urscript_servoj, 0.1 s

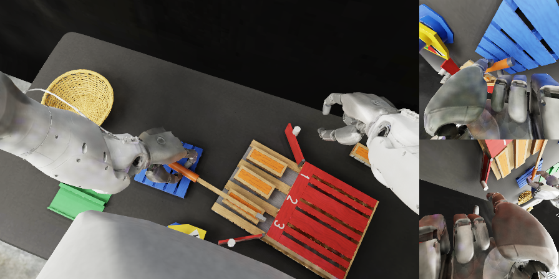R joints 114 -22 -66 69 -40 -18 10, 576 -147 143, 0 35 -94, -100 0 -1, 36, tips -46 -74 196, -43 -119 194, -21 -78 98, -2 -81 93, 17 -87 81. L joints 105 -26 -69 93 -66 -38 -10, 393 126 34, -7 -26 -96, 98 -19 -2, 15, tips -41 87 192, -41 111 191, -19 78 100, 0 81 94, 19 84 83. Camera 197 -11 842, 34 12 -93, 34 -94 0
servoj([1.9967, -0.3837, -1.1562, 1.2059, -0.7017, -0.3061, 0.1695]) # right
rq_move(159) # right
set_thumb([-0.046, -0.074, 0.196]) # right
set_index([-0.043, -0.119, 0.194]) # right
set_middle([-0.021, -0.078, 0.098]) # right
set_ring([-0.002, -0.081, 0.093]) # right
set_little([0.017, -0.087, 0.081]) # right
servoj([1.8258, -0.4524, -1.1983, 1.6201, -1.1595, -0.6695, -0.1722]) # left
rq_move(214) # left
set_thumb([-0.041, 0.087, 0.192]) # left
set_index([-0.041, 0.111, 0.191]) # left
set_middle([-0.019, 0.078, 0.100]) # left
set_ring([0.000, 0.081, 0.094]) # left
set_little([0.019, 0.084, 0.083]) # left

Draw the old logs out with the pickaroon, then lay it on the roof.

rq_move(153) # right
set_thumb([-0.046, -0.075, 0.196]) # right
set_index([-0.043, -0.118, 0.194]) # right
servoj([1.8445, -0.4675, -1.2061, 1.6295, -1.1613, -0.6628, -0.1600]) # left
rq_move(255) # left
set_thumb([-0.042, 0.087, 0.192]) # left
